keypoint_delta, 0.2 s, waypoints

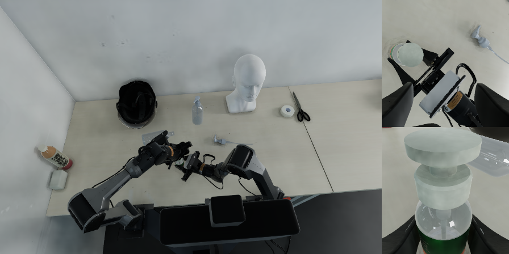R -82 1005 400, -84 36 41, 44 2 90, 45. L -65 828 371, 33 87 38, 84 -45 30, 61. Camera 1050, -2 85 52, 100 2 0

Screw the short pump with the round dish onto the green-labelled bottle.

R492508494501499502493497491 L502502512477528487473510454
